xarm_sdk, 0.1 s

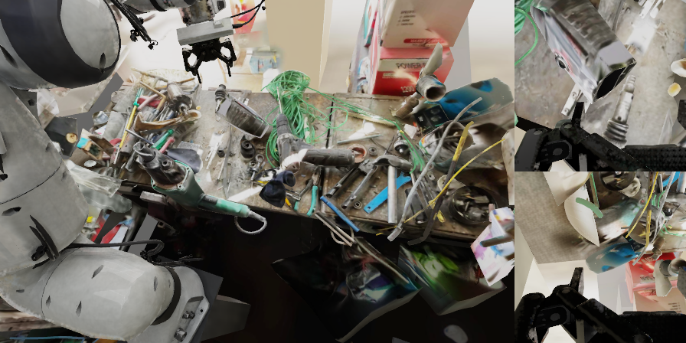R 349 -368 392, 49 0 -87, 3 100 1, 88. L 596 390 161, -24 -6 -97, -53 84 8, 88. Camera 61 -8 700, 41 27 -87, 31 -94 -15
right.set_servo_cartesian([348.6, -367.5, 392.4, 179.1, 29.0, 178.1])
right.set_gripper_position(850)
left.set_servo_cartesian([595.6, 390.0, 161.4, 175.2, -13.5, -146.6])
left.set_gripper_position(850)

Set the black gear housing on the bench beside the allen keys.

left.set_servo_cartesian([575.9, 366.1, 170.9, 181.1, -4.5, -135.5])
